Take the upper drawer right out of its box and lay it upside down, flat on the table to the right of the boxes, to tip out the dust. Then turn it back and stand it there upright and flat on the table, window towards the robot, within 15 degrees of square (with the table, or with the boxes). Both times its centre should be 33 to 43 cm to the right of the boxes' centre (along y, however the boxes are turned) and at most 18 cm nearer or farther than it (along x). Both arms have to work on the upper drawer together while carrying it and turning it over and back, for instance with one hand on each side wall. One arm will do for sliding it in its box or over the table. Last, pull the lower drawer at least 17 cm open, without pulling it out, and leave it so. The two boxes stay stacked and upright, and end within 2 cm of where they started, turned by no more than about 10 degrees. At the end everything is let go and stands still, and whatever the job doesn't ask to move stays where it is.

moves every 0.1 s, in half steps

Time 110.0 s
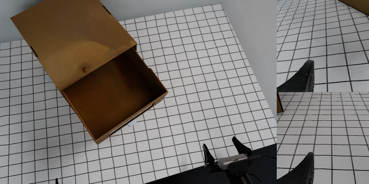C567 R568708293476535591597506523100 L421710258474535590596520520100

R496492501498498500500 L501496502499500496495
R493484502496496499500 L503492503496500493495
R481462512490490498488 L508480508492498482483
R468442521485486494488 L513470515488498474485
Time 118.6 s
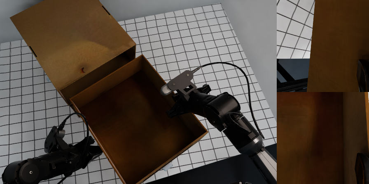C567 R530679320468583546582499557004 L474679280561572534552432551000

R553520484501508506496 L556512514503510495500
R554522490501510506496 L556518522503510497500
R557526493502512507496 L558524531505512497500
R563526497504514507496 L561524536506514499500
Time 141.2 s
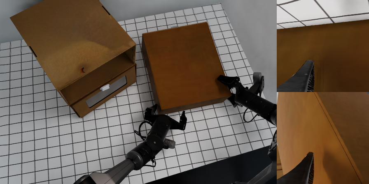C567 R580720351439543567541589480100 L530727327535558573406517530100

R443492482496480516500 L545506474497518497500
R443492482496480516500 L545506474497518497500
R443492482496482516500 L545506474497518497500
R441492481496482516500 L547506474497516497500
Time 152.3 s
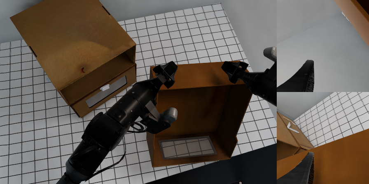C567 R568652330465561571583555494100 L515643322553540575449586490100

R461476492501492513500 L535506492491504486500
R461474492503492513500 L535504490493504486500
R461474491503492513500 L535502490493504486500
R461474491503492513500 L535502490493504486500
R461474491503492513500 L535504490493504488500
R461476492503492513500 L535502490493504488500
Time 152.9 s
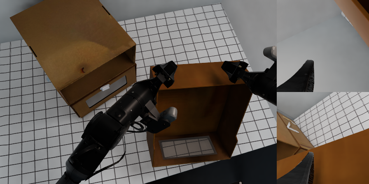C567 R568652331465561571583555493100 L515643322553540575450586489100

R461474491503492513500 L536502488493504486500
R461474491503492513500 L536504488493504486500
R461476492503492513500 L535504490493504486500
R461478492503492513500 L536506488493506486500
R461480491503492513500 L535510490493504488500
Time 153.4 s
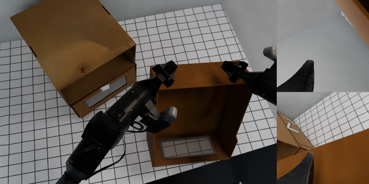C567 R568652331465561571583555493100 L515643322553541575450586489100

R461490491503492513500 L535522490495504488500
R461500491501492513500 L535530490495504488500
R461510492501492513500 L535540490495504488500
R459510492503492513500 L536538488497504487500
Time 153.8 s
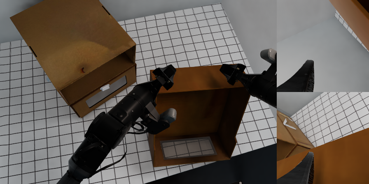C567 R568657330465563569583555492100 L515651323552544573448584486100

R456504512499492512500 L532526506494502482500
R455498532495492513500 L529516526489498479500
R454500555488494516500 L528520546483496477500
R452506569481496518500 L529528560481494477500
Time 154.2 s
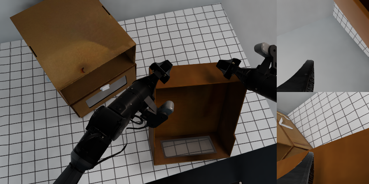C567 R567661337464567566583555489100 L514654330551544574453586481100

R450506572481496518500 L528534562480494479500
R448510570483496519500 L530540561482496481500
R447512567484496517500 L533544558483496484500
R447516565486498517500 L534546554485498484500
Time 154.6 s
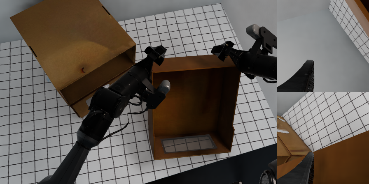C567 R566666351463572559581556482100 L512660343548546574458587473100

R445520565489498520500 L537552550489498485500
R447524565491498520500 L542556549491500486500
R447526565493498521500 L544558548493500488500
R452534560495498521500 L552562541497500489500
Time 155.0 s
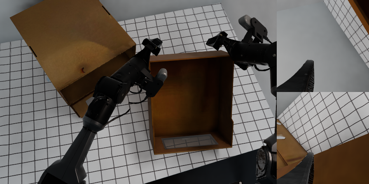C567 R565675362461575554579557477100 L510669354546548575460586470100

R457538558496498524500 L558564533498502489500
R461536552497498522500 L562560525500502490500
R465542543497498522500 L566560516498502489500
R467546535497496522500 L568562506497502489500
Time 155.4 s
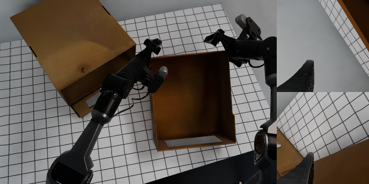C567 R567685370458575551575561474100 L511681362543548576459586469100

R468548529495496521500 L570562499495502488500
R468558521491496518500 L572570491489502487500
R466564514490498516500 L569574486485502486500
R465568510488496516500 L568576484481502485500
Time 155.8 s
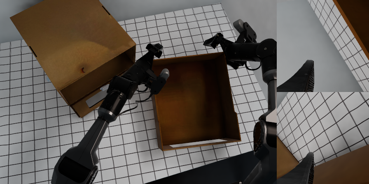C567 R569698374455576547573562470100 L513694364542552574460584463100

R459566507486496513500 L564576481479502485500
R458560502486496513500 L561568478479502485500
R457550500489498512500 L560556473481502485500
R453538497491498512500 L558544473481502485500
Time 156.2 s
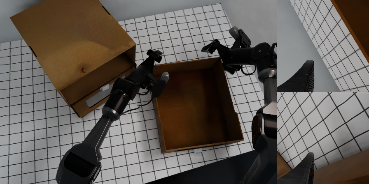C567 R570710374454578542572561466100 L514706365541559570461581455100

R453520499493498511500 L556526472487502486500
R451514496495496511500 L556520472487502486500
R451510496495496511500 L556518474489502485500
R451512496495496511500 L554518474489502487500
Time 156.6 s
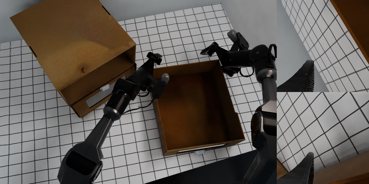C567 R570715374454579540572560465100 L515711364541562567462578451100

R451510496493498511500 L554516472489502487500
R450508496495498511500 L554514472491502487500
R450506496495498511500 L554512474491502486500
R451508496496496509500 L554512474491502486500
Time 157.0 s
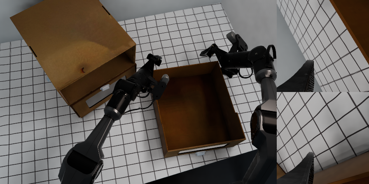C567 R571718374454580539572559463100 L515713364541563566462577449100

R450506496494496509500 L554512474491502487500
R450500496495496511500 L554506474493502488500
R450500496495496511500 L554506474493502488500
R450500494496496509500 L552506473493502488500
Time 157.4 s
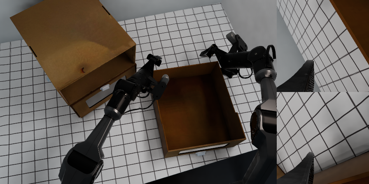C567 R571718374454580538572559463100 L515714364541564565463577448100

R450500494496496509500 L552506473493502488500
R450500496495496511500 L554506474493502488500
R450500496496496509500 L554506474493502488500
R450500496496496509500 L552506473493502488500
R450500496495496511500 L554506474493502488500
R455500497496498509500 L547506476493500488500
R463500499498500508500 L540508479493500488500
R482500506501504506500 L523510489492498490500
R501500513501508502500 L505514497494496492500
R521492515501508502500 L485510494493494494500
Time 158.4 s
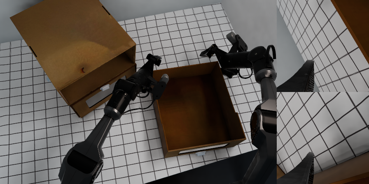C567 R571718374453580538571560463100 L515714364541564565464577447100

R540486520503508503500 L465504491493494494500
R544478521508508500500 L467486475492496498500
R542472523514510495500 L474460465495500503500
R530470520516510492492 L477444451497500505500
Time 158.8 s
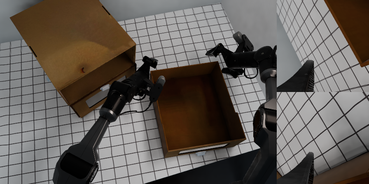C567 R577718375454580540570560461098 L511711359541566563465575444100

R526466519516508492492 L480440439494498507500
R524468518516508492500 L483458444492498508500
R527468517517508490495 L476460445489494503500
R527468515517510490495 L473460440488492499500
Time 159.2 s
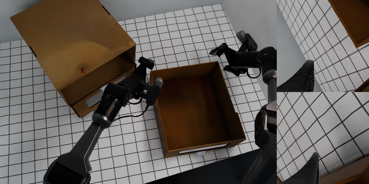C567 R579716376458579545571559462089 L507701352538568563465574442100

R529466515519510490500 L466454436488488497500
R525470516516508492500 L474468455490490498500
R524468512517506490494 L468466461490486491500
R524464510517506488494 L460464459489480487500
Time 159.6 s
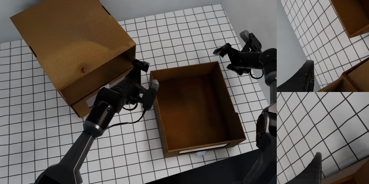C567 R582714376461578549572558463084 L503693344537568563471573438100

R525462508517506488500 L455460458488478483500
R524460504520506486493 L445450462489474479500
R521458499520502484493 L439450464488470474500
R516462500518502486500 L451466472489474479500
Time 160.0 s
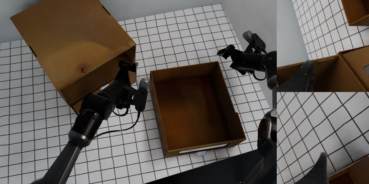C567 R585711374466577553576556467076 L495683339536566566488573433100

R514462495516500485494 L449470471489472477500
R511462490516498483494 L444468468488470472500
R510466492516498485500 L453476474491476477500
R511468490514498485493 L446472475494474476500
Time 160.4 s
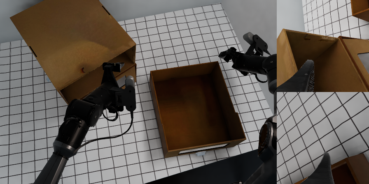C567 R585708371468577556580553472069 L487677334534564569507571430100

R510468486514496483493 L439472471494470474500
R509472490514498485500 L450478478495474478500
R510472486514496483494 L446476479495470476500
R509474480514496483494 L436476474496468474500
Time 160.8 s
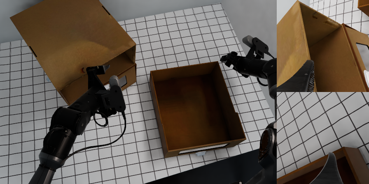C567 R585707367471577557584549477060 L478672330531562572526568431100

R510476486512496484500 L447484481497474479500
R508476483512496484493 L441484480499470477500
R509476480513494482493 L434486474498466475500
R509476471513492481495 L423488469497460470500
